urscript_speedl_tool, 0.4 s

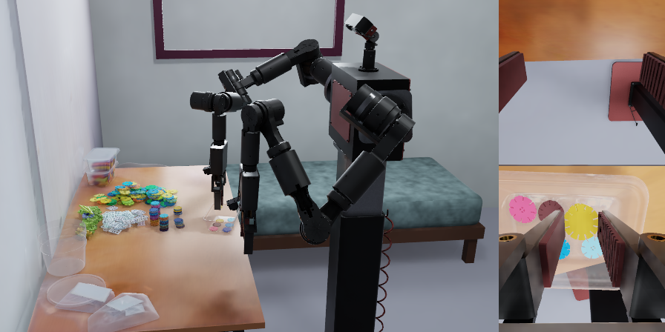R -107 786 1774, -2 100 0, 16 1 99, 27. L -8 709 1324, -4 100 1, -10 -1 99, 86. Camera 855, 0 34 94, 100 0 0

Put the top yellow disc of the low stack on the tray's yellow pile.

speedl(in_tool([-0.006, -0.001, 0.026, 0.00, 0.00, 0.00]), a=5) # right
rq_move(177) # right
speedl(in_tool([0.000, 0.000, 0.000, 0.00, 0.00, 0.00]), a=5) # left
rq_move(0) # left
